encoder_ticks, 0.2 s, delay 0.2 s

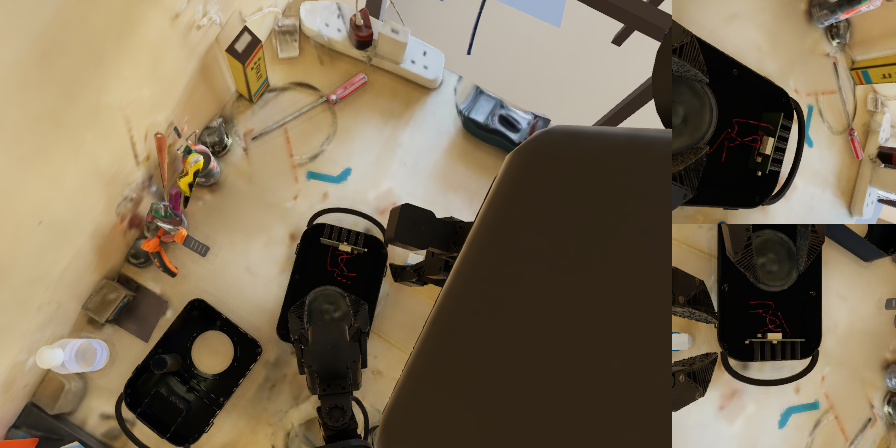R joints 41 -28 25 -133 -30 49 -32, 147 -125 103, 42 12 -90, 27 -96 0, 29. L joints 23 23 -36 -100 -9 15 -12, 212 -19 47, 43 -61 -66, -82 -58 0, 59. Camera 167 32 995, 9 -17 -98, -87 -50 0
2514,1730,2332,529,1708,2609,1679,29,2313,2304,1643,912,1945,2221,1914,59

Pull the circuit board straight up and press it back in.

2395,1786,2341,598,1698,2657,1688,15,2313,2304,1643,912,1945,2221,1914,59
